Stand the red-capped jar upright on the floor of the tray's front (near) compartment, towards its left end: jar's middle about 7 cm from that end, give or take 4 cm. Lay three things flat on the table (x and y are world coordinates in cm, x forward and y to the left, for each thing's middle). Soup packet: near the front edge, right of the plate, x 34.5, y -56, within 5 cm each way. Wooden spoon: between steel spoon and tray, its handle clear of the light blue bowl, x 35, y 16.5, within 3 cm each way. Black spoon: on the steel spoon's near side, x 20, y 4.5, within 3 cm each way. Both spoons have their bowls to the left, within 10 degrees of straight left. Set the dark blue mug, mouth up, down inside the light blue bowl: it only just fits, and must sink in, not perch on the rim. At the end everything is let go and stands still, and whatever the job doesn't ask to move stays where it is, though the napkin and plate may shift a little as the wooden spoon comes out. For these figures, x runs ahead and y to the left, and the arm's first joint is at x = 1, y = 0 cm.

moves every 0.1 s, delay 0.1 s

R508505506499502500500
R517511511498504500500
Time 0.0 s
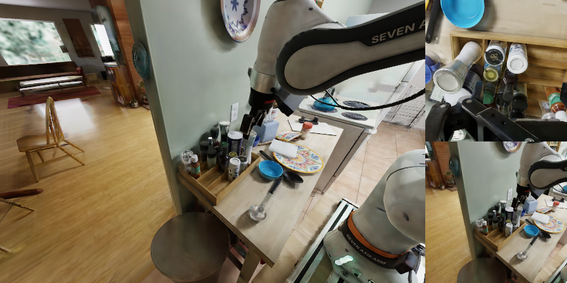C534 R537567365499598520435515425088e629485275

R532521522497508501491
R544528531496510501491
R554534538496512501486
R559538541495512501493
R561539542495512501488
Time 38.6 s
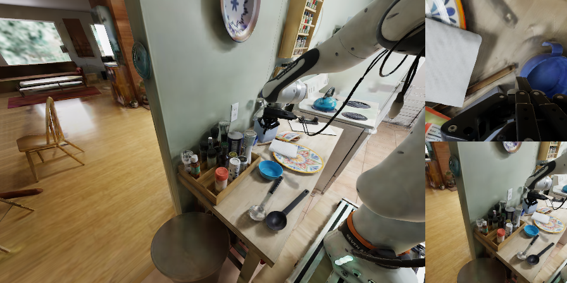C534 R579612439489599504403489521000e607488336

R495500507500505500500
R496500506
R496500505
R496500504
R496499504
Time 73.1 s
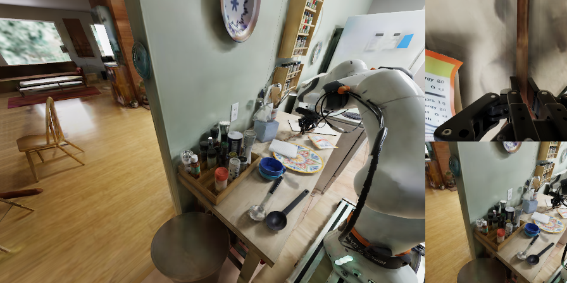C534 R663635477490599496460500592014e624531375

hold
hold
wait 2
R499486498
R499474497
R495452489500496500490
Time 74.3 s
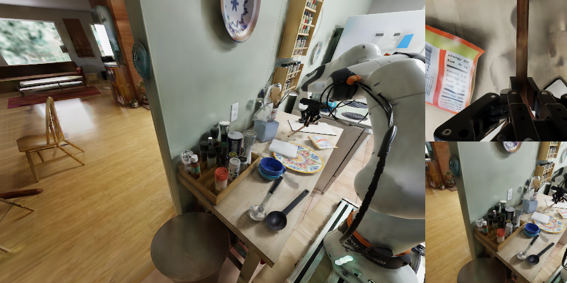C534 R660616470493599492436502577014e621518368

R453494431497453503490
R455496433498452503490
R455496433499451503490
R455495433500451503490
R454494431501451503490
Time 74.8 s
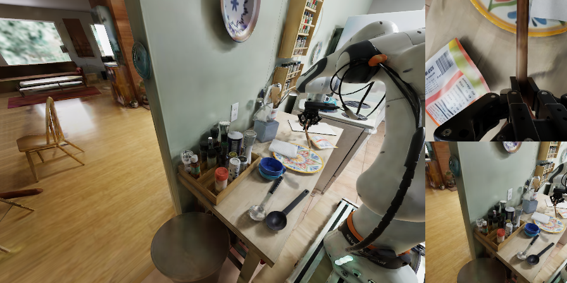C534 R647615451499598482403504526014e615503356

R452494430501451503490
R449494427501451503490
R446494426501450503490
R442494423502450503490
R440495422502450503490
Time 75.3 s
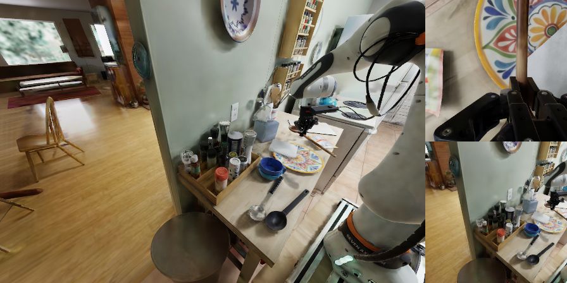C534 R634614433507598480404501471014e612491342

R437496420503450503490
R436496419503450504490
R434497419503450504490
R435497419503450504490
R435497420504452503490
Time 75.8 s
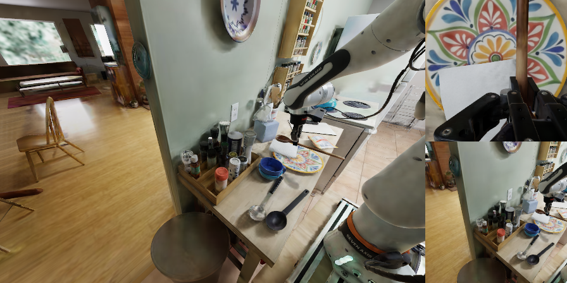C534 R609613407517598486445498416014e611482318

R435497421504453503490
R435498422505456504490
R436498424505458504490
R436499427505462504490
R437500429506466504490
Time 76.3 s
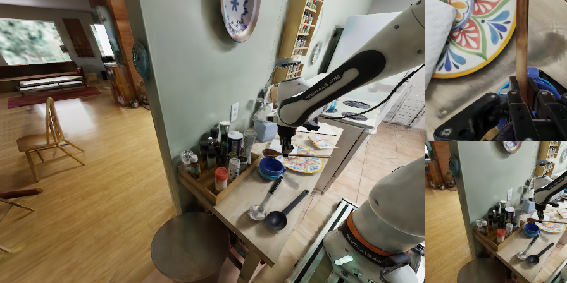C534 R584612383520598497497498400014e614480298

R436501431506470505490
R435502432505473506490
R433502434505477506490
R432503436505481506490
R431503437505484506490
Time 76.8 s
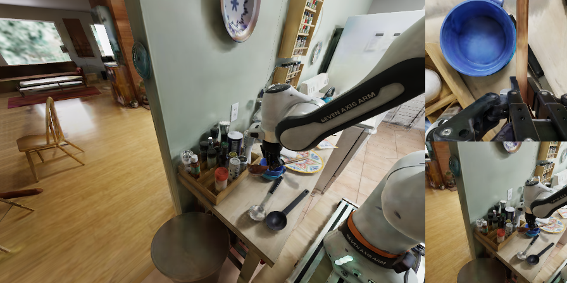C534 R559612362518598509533503406014e618480288

R431504438505486507490
R431505439504488507490
R429505440504489506490
R432519447503490505490
R435533454502491505490
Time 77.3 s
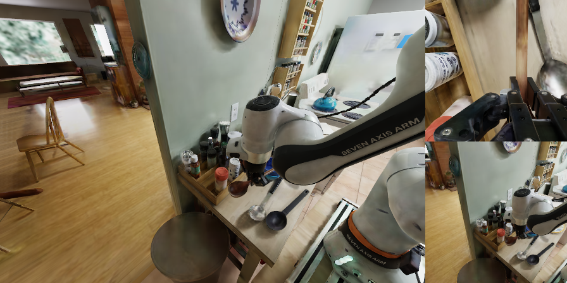C534 R534611342510597520551512415014e614480289

R455549472500495503490
R472560486498499502490
R487557498497502502490
R495550503497503502490
R498538501497503502490
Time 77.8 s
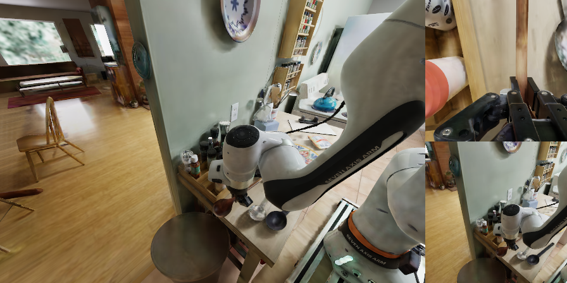C534 R524626337508597523557514419014e600481300

R499528499498502502490
R499519497499502503490
R499514496499502503490
R500510496499502503490
R500508496499502503490
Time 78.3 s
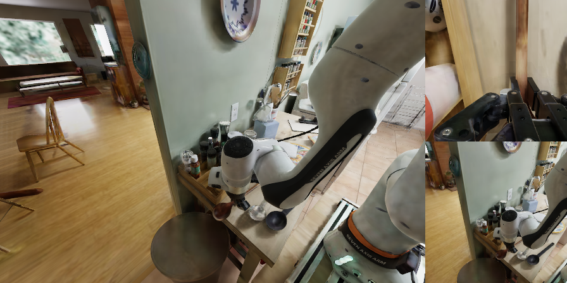C534 R524635339509597521557513419014e592483309

R500506495499502503490
R500505495500502503490
R500503494500502503490
R500503494499502503490
R500502494499502503490
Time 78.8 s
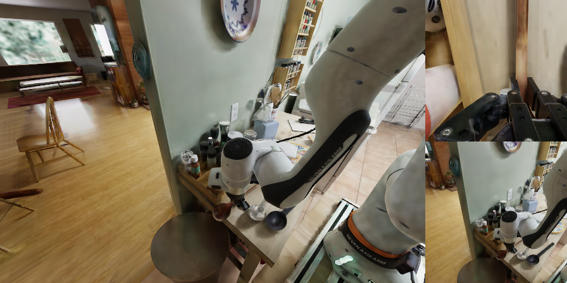C534 R524636340509597521557513419014e591483311

R501502494499502503490
R501503494499502503490
R501503494499502503490
R501503494499502503490
R501503494499502503490
R501503494499502503490
R502502494
R504502495
R504501496
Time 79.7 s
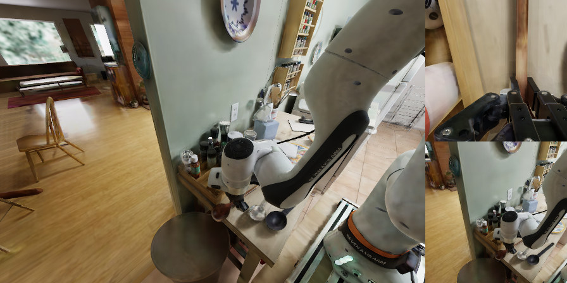C534 R523637339507598520555513418014e590484311

R504500497
R503500498
R503499498
R503499498
R503499498
R503499498
R503499498
R503499498
R503499499
R502498499
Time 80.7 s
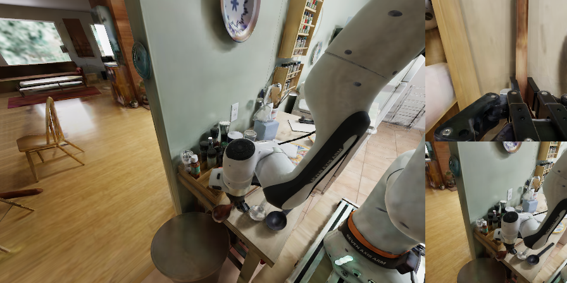C534 R523637338506598520555513417014e591484311

R501498500
R500497500
R500497500
R500497500
R500497500
R500497500
R500497500
R500497500
R501498500
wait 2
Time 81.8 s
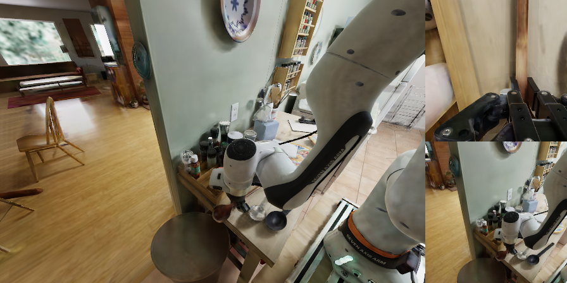C534 R524637338506598520555514417014e591483310

hold
hold
hold
R500500500500500499514
R500500500500500499514
R500500500500500499514
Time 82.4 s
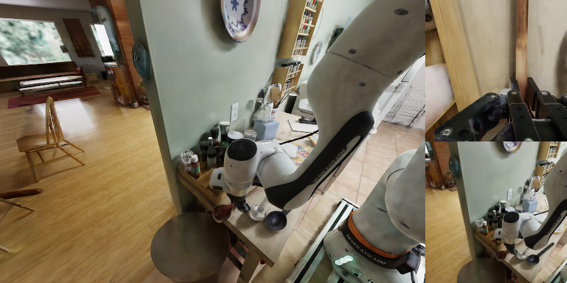C534 R524637338506598520555514417018e591483310

R500500501500500499507
R499490499
R499480496
R498461492
R498445488
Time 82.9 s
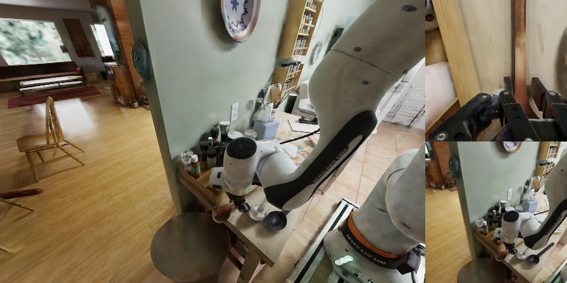C534 R523633337506598520553514416028e595482306

R497432485
R496424482
R495424482
R494427482
R494441485
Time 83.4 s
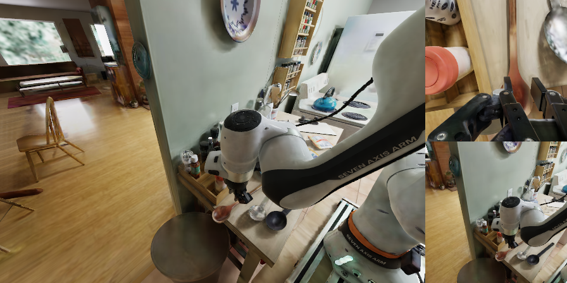C534 R520608332506597523553516417028e610480290

R495454488498498499500
R497474492497498499500
R498488494496498498500
R499497495495498498500
R498500496495498497500
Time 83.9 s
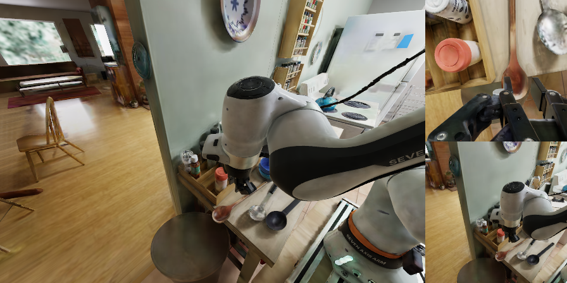C534 R519597330505597524553518417028e620481284

R498501496495498498500
R497501496496498498500
R497501495496498498500
R497501495496498498500
R497501495496498498500
R497501495496498498500
R497501495496498498500
R497501496496498498500
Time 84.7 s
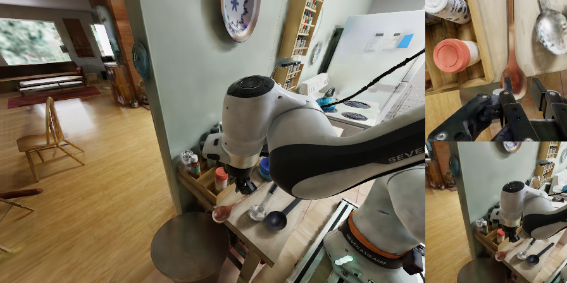C534 R520597330505597523553517417028e620481284

R497501498497498498500
R497501499
R498502500
R498502500
R498502501
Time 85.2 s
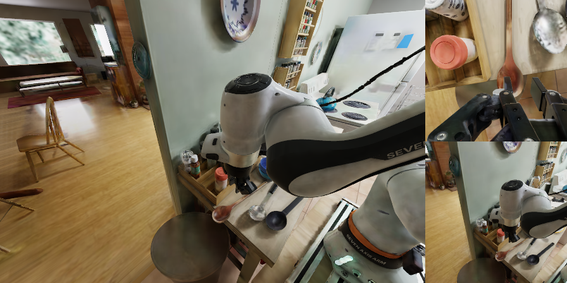C534 R519596329506598521555515418028e619481284

R498502501
R498502501
R498502501
R499502501
hold
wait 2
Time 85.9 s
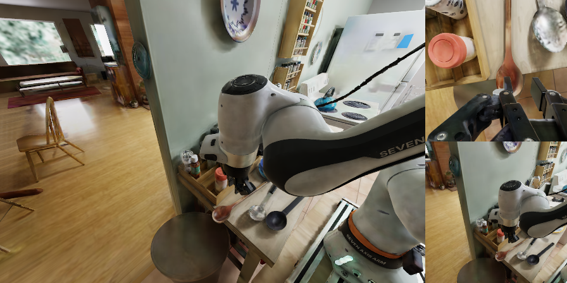C534 R519597329507598520555513418028e618481285

R501499502
R501499502
hold
hold
hold
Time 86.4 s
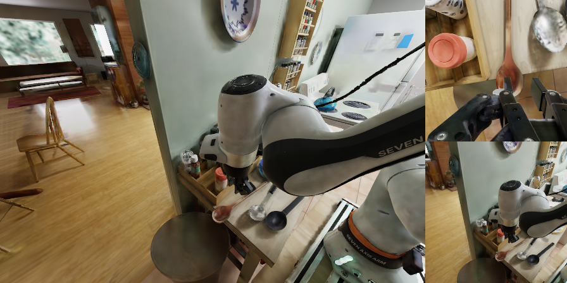C534 R519597329507598520555513418028e618481285

hold
hold
hold
hold
hold
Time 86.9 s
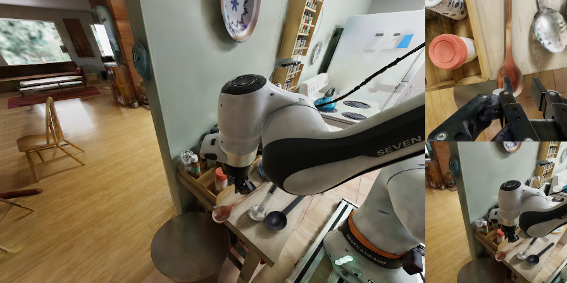C534 R519597329507598520555513417028e618481285

hold
hold
hold
hold
hold
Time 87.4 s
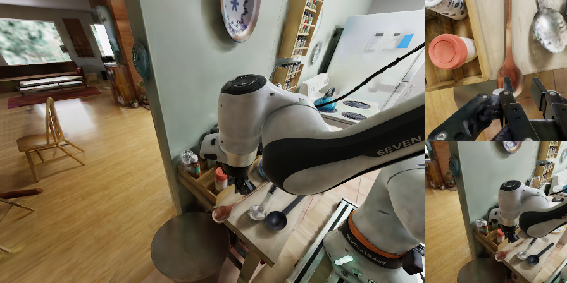C534 R519597329507598520555513417028e618481285

done
